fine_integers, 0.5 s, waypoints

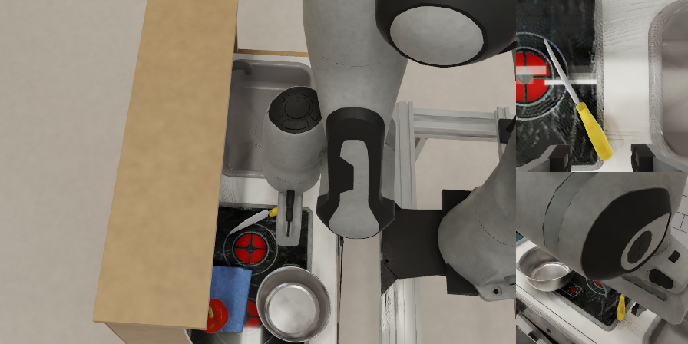R 309 -64 52, -1 0 -100, 0 -100 0, 43. Camera 333 351 1033, 3 -42 -91, -100 -7 0
30924,-6373,5199,-31412,39,166,4253

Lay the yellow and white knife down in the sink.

31580,-6017,4656,-30856,-5838,-26,4439
